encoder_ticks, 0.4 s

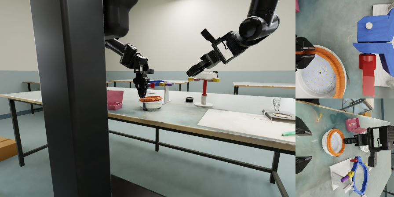R joints 46 -107 19 -104 -48 -41 28, 270 -293 205, 14 81 -57, 99 -17 0, 39. L joints 109 158 61 -106 153 -6 61, 289 0 67, 0 -3 -100, 0 -100 3, 7. Camera -479 -451 212, 87 47 -18, 47 -88 0
2569,826,2269,869,1500,1579,2362,39,3290,3847,2742,843,3788,1983,2746,7

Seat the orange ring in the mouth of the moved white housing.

2569,826,2269,869,1500,1579,2362,40,3290,3866,2739,855,3796,1977,2777,0
